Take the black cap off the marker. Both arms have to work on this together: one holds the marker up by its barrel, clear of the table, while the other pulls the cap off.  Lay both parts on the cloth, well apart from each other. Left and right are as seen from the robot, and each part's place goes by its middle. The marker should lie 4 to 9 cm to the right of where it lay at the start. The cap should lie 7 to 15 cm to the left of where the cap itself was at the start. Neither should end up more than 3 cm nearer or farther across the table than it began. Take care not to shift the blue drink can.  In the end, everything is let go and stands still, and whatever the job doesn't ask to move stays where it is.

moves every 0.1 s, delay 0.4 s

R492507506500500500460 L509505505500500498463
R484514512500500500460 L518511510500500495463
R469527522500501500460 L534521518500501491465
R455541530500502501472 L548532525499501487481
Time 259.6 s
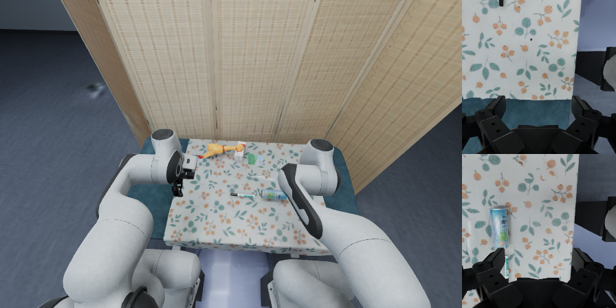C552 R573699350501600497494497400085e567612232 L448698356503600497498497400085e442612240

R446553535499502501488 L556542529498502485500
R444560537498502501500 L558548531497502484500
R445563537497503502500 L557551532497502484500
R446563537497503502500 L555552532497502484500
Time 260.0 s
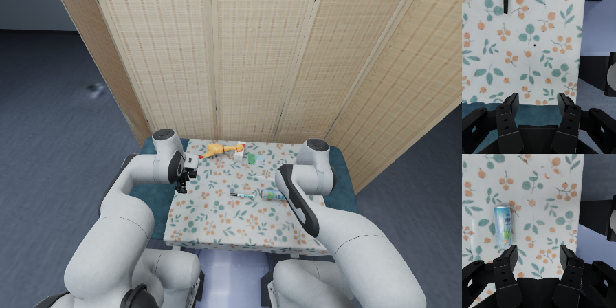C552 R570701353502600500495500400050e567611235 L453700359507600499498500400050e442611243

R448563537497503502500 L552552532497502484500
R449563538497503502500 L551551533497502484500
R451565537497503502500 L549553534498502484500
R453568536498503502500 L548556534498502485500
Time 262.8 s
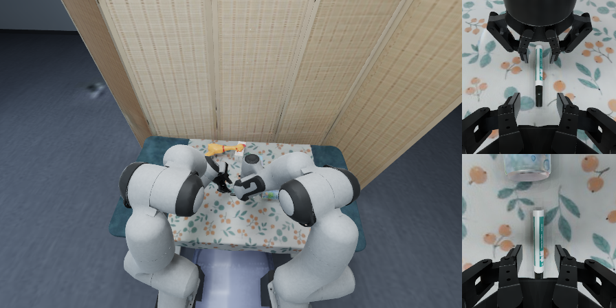C552 R526762384500600500489500401042e560617310 L503750386558582494491499400048e456613310

R500516501
R500521502
R499521502
R499518501
R499512501500500500491
R499507501500500500491
R499503501500500500491
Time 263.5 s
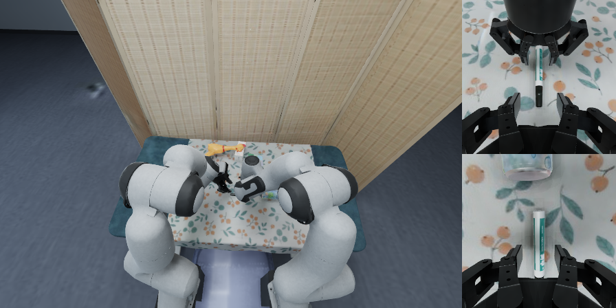C552 R526766384500600500489500401042e560619312 L503750386558582494491499400048e456613310

hold
hold
hold
hold
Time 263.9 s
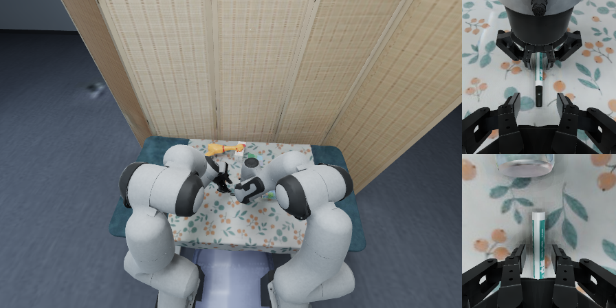C552 R526770384500600499489499401033e559621315 L503750386558582494491499400048e456613310

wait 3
R500500500500500500467
R500500500500500500467
R500500500500500500467
R500500500500500500482
R501500499500500500485
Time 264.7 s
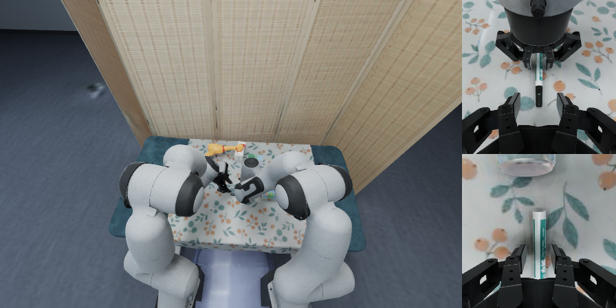C552 R526770384500600500489500401033e559621315 L503750386558582494491499400048e456613310

R500500499500500500485
R500500499500500500485
R500500499
R500500499
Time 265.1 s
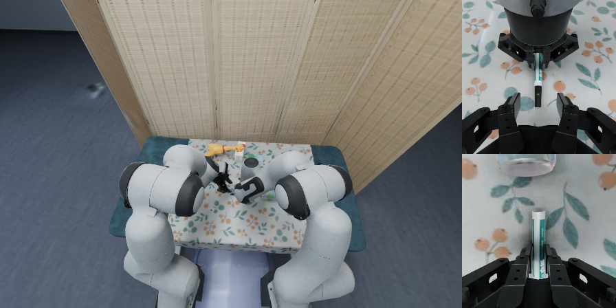C552 R526770385500600500489500401015e559621315 L504750385558581494491499400048e456613310

R500500499
R500500499
R501497499 L502503499
R501493499 L505507499
R501485499 L509513498
R501478499 L512518499
R501478499 L510518500
R501475497 L508520502
R501475495 L506519503
R500475494 L506518505
R500477493 L506517506
R501481492 L505515507
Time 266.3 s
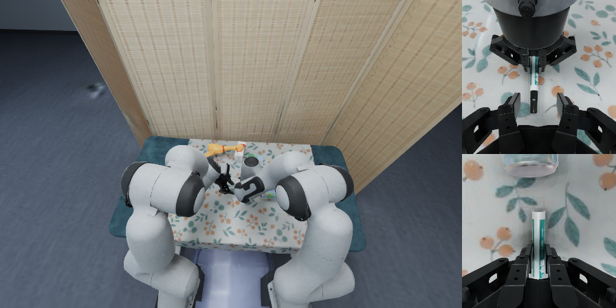C552 R526768386500600501490501401015e559620314 L506751384559581493491499400048e457614310

R501483492 L505515507
R502483491 L505515508
R502483491 L505515508
R502483491 L505514508
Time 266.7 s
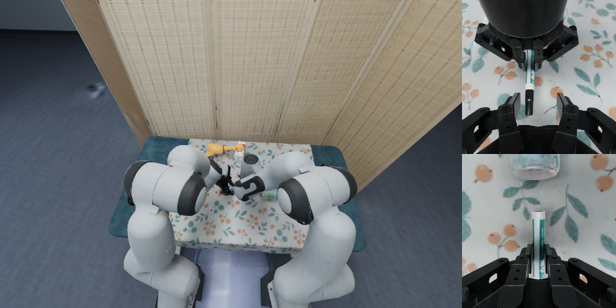C552 R526763386501600501490502401015e559618311 L507753383559581493491498400048e458614311

R502484491 L505514509
R502486491 L505513509
R502488490 L504512509
R503490490 L504512509
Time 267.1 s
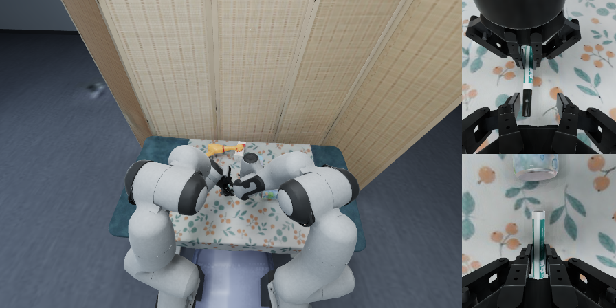C552 R526761387501600502489502401015e559617310 L508754383559581493491498400048e458615312

R503490490 L504512509
R503491490 L504511508
R503491490 L503508506
R503491492 L501505504
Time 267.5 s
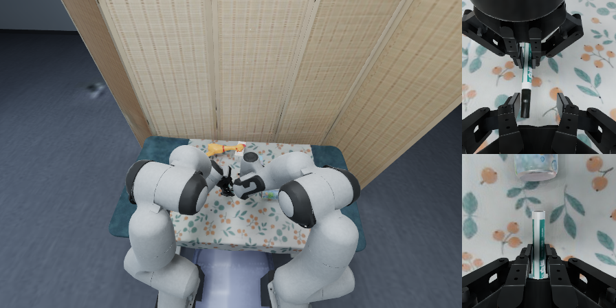C552 R526760387502600502489502401015e559617309 L508754383559581493491498400048e459615312

R503493494
R502496497 L499498500
L499496499
L498496499
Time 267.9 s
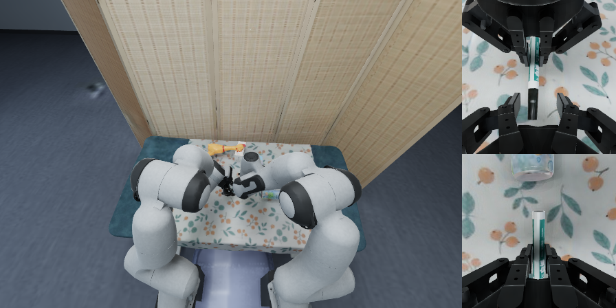C552 R526759385501600500489500401015e560616308 L509757385557582494491499400048e460617315

R498503501 L498496498
R498502501 L498496498
R499502502 L498496498
R499502502 L498496498
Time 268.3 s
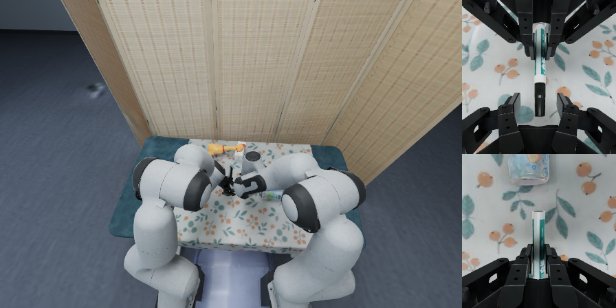C552 R527757384500600500489500401015e561615306 L510758385557582494491499400048e461617316

R499502502 L498496498
R499502502 L498497498
R499502502 L498498497
R499502502 L498499497
R499502502 L498500497
R499502502 L499500498
R499502502
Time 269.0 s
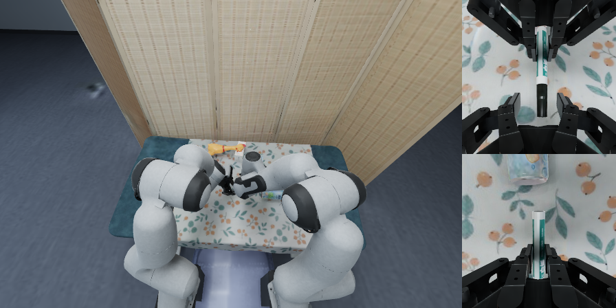C552 R527757384500600500490500401015e561615306 L510757386558582494491499400048e460617315

R499501502
R499501503
R499500503
R499500502
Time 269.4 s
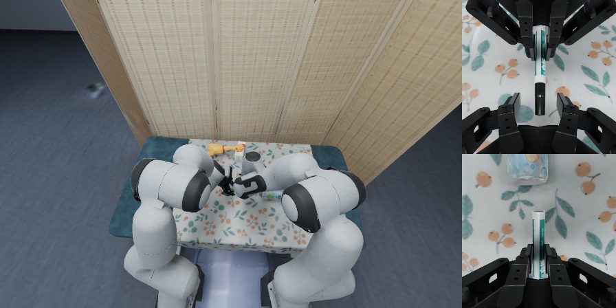C552 R527757384500600499490499401015e561615306 L509757385557582494491499400048e460617315

hold
hold
hold
hold
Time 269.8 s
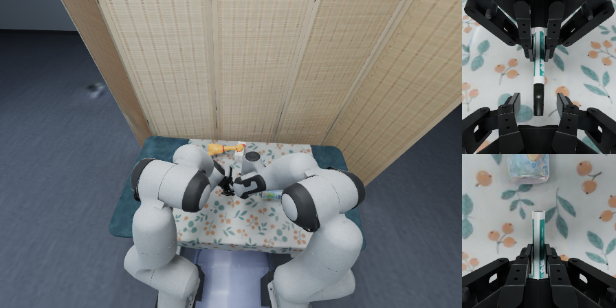C552 R526757384500600499489499401015e560615306 L509757385557582494491499400048e460617315

L501500500500500500460
L501500500500500500460
L501500500500500500460
L501500500500500500469
L501500500500500500484
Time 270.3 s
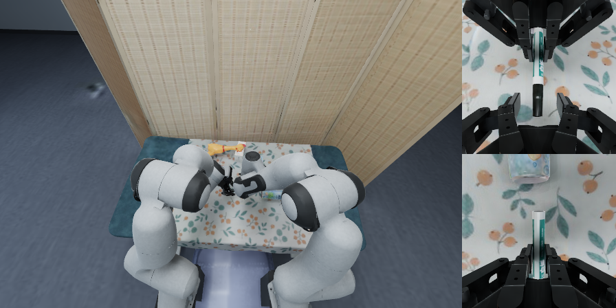C552 R526757384500600499489499401015e560615306 L509757385557582494491499400047e460617315

L501500500500500500485
L501500500500500500485
hold
hold
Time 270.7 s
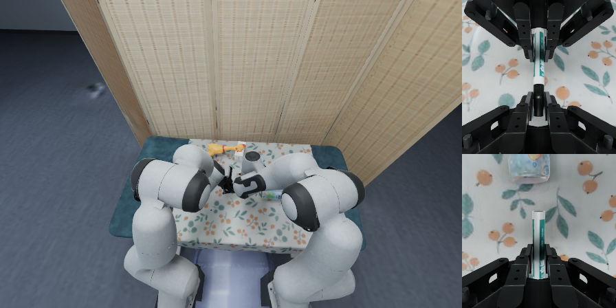C552 R526758384500600499490499401015e560615306 L509757385557582494491499400015e460617315

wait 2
R501500500 L498500500
R502500500 L495500500
R503500500 L490500500
R505500500 L484500501
R507500499 L476501501
R510500498 L469501501
R514500497 L461501502
R519501497 L453502502
R525501495498506498490 L446502503
R532502493498513498490 L439503503501500503490
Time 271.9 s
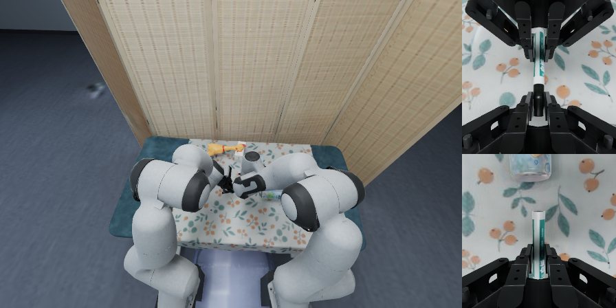C552 R525757385499600500490500401015e560615306 L508757385558581494492499400015e460617315

R536504491498519498490 L439505502501500504490
R528503488498523498490 L455504497
R518504486499524499490 L470505493
R513505485499524500490 L478508492499503501490
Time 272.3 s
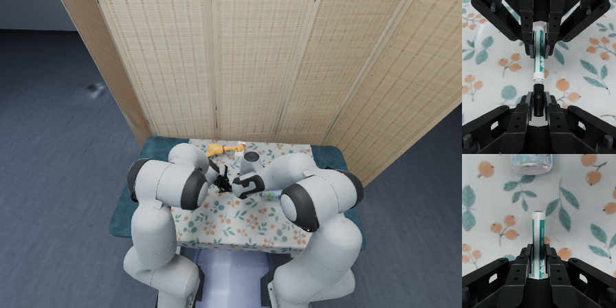C552 R525757385498600501488501401015e560615306 L501757387559580495492499400015e457616315

R511508485500523500490 L480512491499503501490
R512511486500521500490 L480516492499503501490
R510514488500517500490 L481521493
R508517489500514500490 L483525495
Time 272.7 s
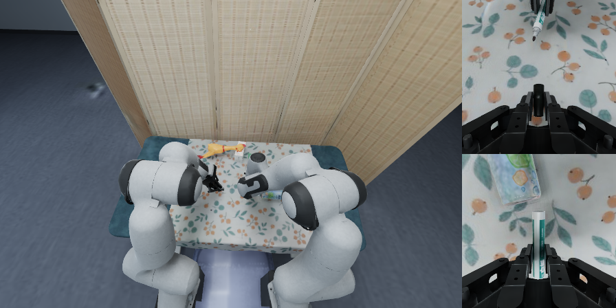C552 R533760384500600500467500405015e561615307 L488758388558581497494500400015e454616316

R505518492499509500490 L487526497
R503518493499505500490 L490526499
R501516495499503500490 L493523502
R500514496 L495520505
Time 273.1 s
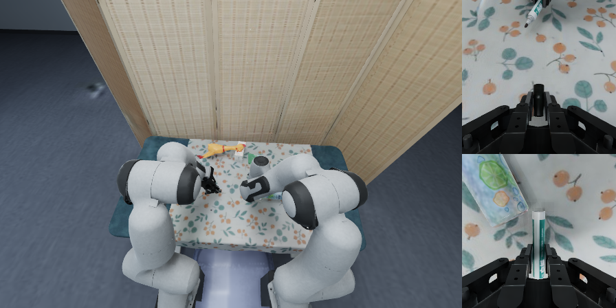C552 R537763381500600500450500414015e561615307 L484760386558581496493500400015e453617317

R499510496 L497517507
R498508497 L497515508
R498505497 L497513508
R498503498 L497511508
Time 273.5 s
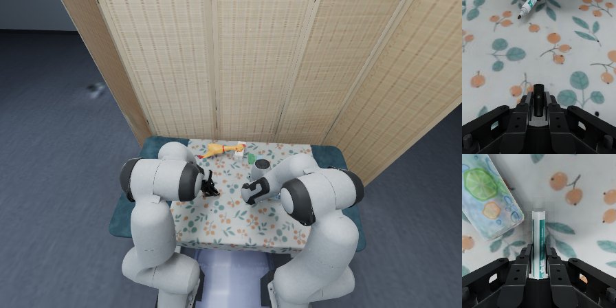C552 R539767380499600500445500416015e561617310 L482765383558582494491499400015e453618320

R499502498 L497510508
R499502498 L497510508
R499502498 L497510507
R499502498 L497508505
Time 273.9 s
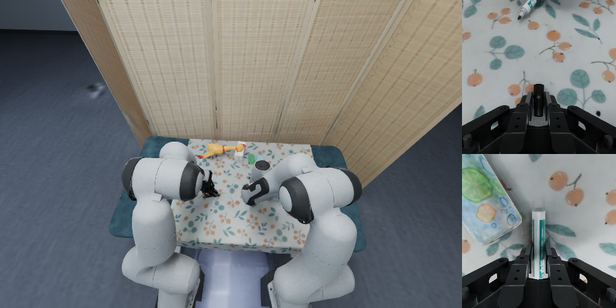C552 R539769380499600500445499416015e561618311 L482767383558581494491499400015e453619321

R499502498500500499520 L499505503500500501523
R500501499500500499520 L500502502500500500523
R501501500500500499520 L501499500500500500523
R501500500500499499513 L500500499500500500514
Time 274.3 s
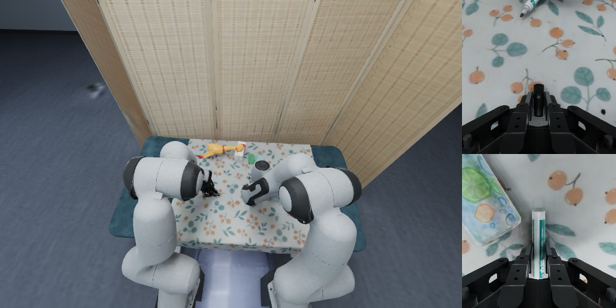C552 R538769380499600500444499417015e561618311 L481768385558581494491499400015e453620322

hold
L501498499
L500498499
L500498499
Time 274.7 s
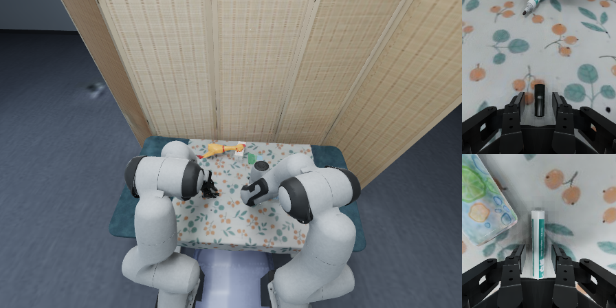C552 R538770379500600500444499417034e560618311 L481770386558582494491499400037e453621324

L500498499
L500498499
L500498499
L500498499
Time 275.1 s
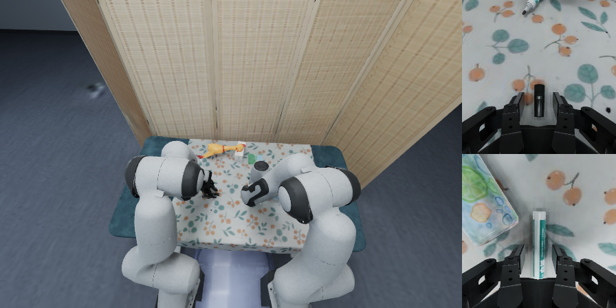C552 R538770379500600500444500417035e560618311 L481770385558582494491499400038e453621324

R501495500 L500493499
R501491500 L500489499
R501479500 L500478499
R501468500 L500467499
R501455496 L493456496
R500445492 L486447492
R499444488 L481447489497500501500
R499447484 L479449487497500500500
R500459482 L483461485496500500500
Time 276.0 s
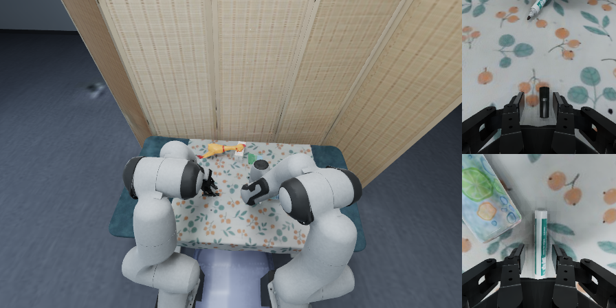C552 R538767380501600500445500417035e561617309 L482766388558581496491502400038e452620321

R501470482 L487472484496500501500
R501483484499499503500 L492484484495500501500
R501491487499499503500 L496492485495501501500
R500495489498499503500 L497496486495501501500
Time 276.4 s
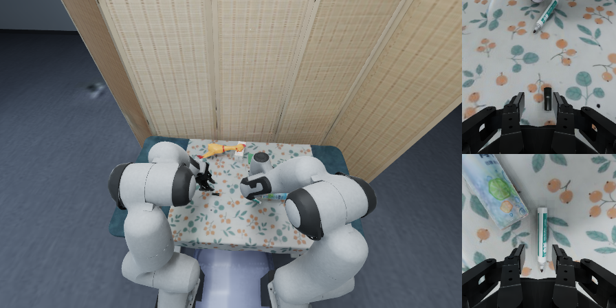C552 R538753381503600500444502417035e562611299 L478752389558581498491503400038e449614313

R500496490498499503500 L497497487495501501500
R500496491499499503500 L496497488495501501500
R500496491499499503500 L497497488495501501500
R500495492 L497497491496500501500
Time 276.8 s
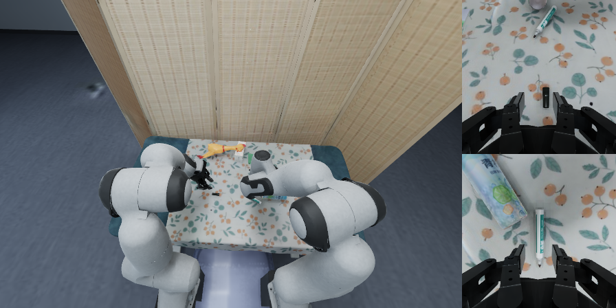C552 R538748379503600501444502417035e563609293 L476747389558581498492504400038e448611308

R501495494 L498496494
R501496496 L500497496
R500497498 L501498498
L502500499
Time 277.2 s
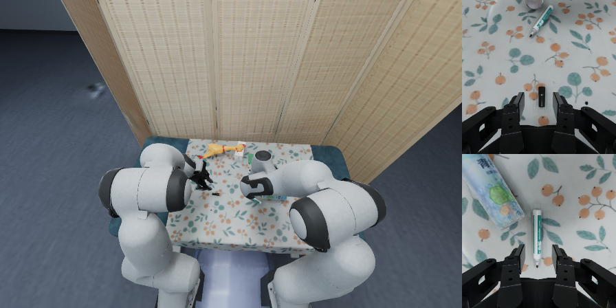C552 R538748378501600500444500417035e563609293 L475748387558581495491501400038e447611308

hold
R499502501
R500502501 L499501501
R500502501 L499501502
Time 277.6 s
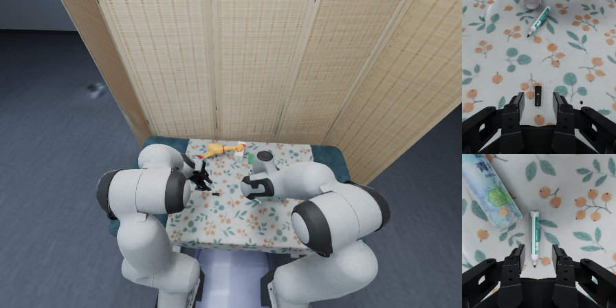C552 R538747376500600500444500417035e563608291 L475746385558581494492499400038e447611306

R500502501 L499501502
R499502501 L499501501
R500502501
R499502501
R499502501
R499502501
R499502501
R499502501
R499502501
R499501502
R499500502
R499500503
R499499503
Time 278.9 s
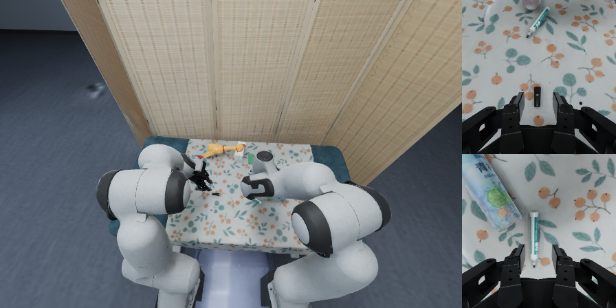C552 R538747376500600500444500417035e563608291 L475746385558581494492499400038e447611306

R499499503
R499500502
hold
hold
hold
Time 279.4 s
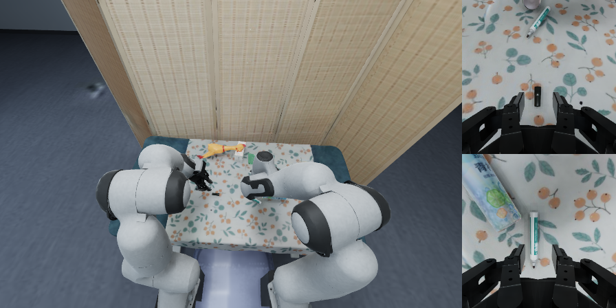C552 R538747376500600499444500417035e563608291 L475746385558582494492499400038e447611306

hold
hold
hold
hold
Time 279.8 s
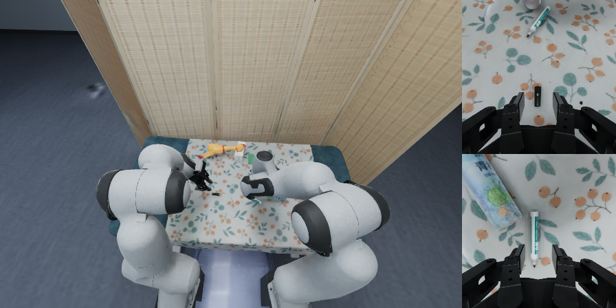C552 R538747377500600499444500417035e563608291 L475746385558582495492499400038e447611306

hold
hold
hold
hold
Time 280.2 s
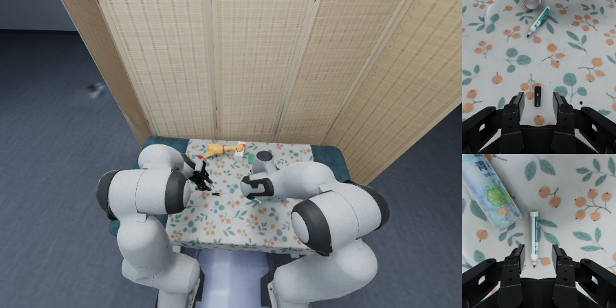C552 R538747377500600499444500417035e563608291 L475746385558582495492499400038e447611306

hold
hold
hold
hold
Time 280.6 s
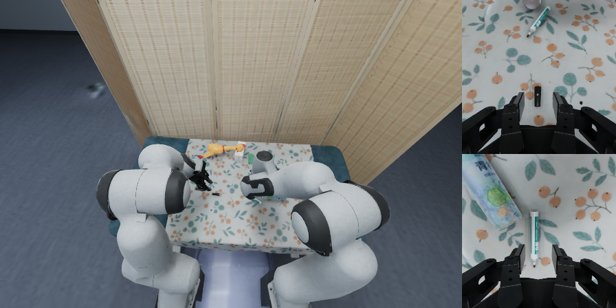C552 R538747377500600499444500417035e563608291 L475746385558582494492499400038e447611306

hold
hold
hold
hold
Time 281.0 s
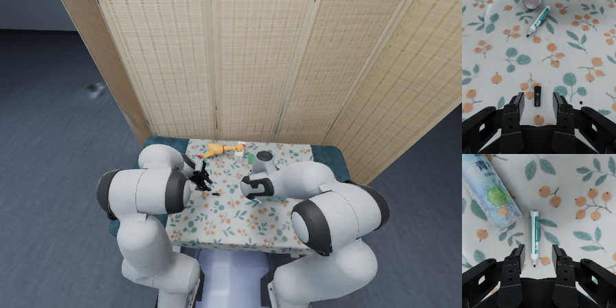C552 R538747377500600500444500417035e563608291 L475747385558582494492499400038e447611306

done
